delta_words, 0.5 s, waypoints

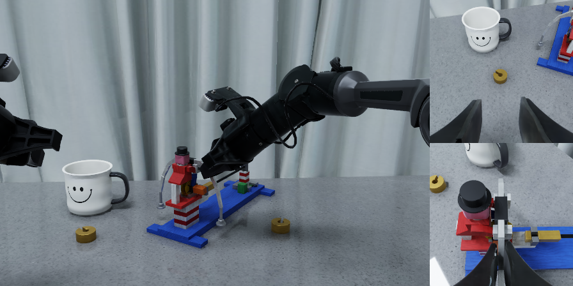R -11 246 733, -64 65 41, 54 0 84, 5. L -246 170 559, 12 57 81, 99 1 -16, 32. Camera 369, 0 27 96, 100 0 0

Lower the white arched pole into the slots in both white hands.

R left 2 down 6 away 2 tipaway 0 close 5 L up 1 tipaway 0 open 1
